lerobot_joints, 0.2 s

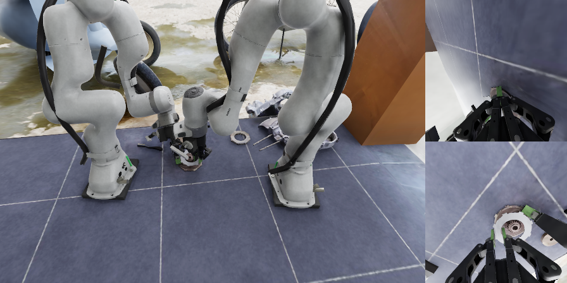R joints 27 12 51 -154 -27 159 -46, 49 17 48, 1 0 -100, 50 87 0, 21. L joints 10 22 -55 -163 -48 147 -111, 56 112 18, -67 -27 -70, 63 29 -72, 0. Camera -610 -80 788, 72 4 -69, 5 -100 0
{"right_j1.pos": 26.5, "right_j2.pos": 11.8, "right_j3.pos": 51.0, "right_j4.pos": -153.8, "right_j5.pos": -27.2, "right_j6.pos": 159.2, "right_j7.pos": -46.3, "right_grip.pos": 24, "left_j1.pos": 9.6, "left_j2.pos": 21.8, "left_j3.pos": -54.6, "left_j4.pos": -163.5, "left_j5.pos": -48.0, "left_j6.pos": 147.0, "left_j7.pos": -111.1, "left_grip.pos": 0}

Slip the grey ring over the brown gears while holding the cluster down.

{"right_j1.pos": 29.4, "right_j2.pos": 14.9, "right_j3.pos": 46.5, "right_j4.pos": -152.7, "right_j5.pos": -32.4, "right_j6.pos": 160.1, "right_j7.pos": -42.9, "right_grip.pos": 0, "left_j1.pos": 8.7, "left_j2.pos": 22.8, "left_j3.pos": -53.9, "left_j4.pos": -163.5, "left_j5.pos": -47.8, "left_j6.pos": 148.6, "left_j7.pos": -111.1, "left_grip.pos": 0}
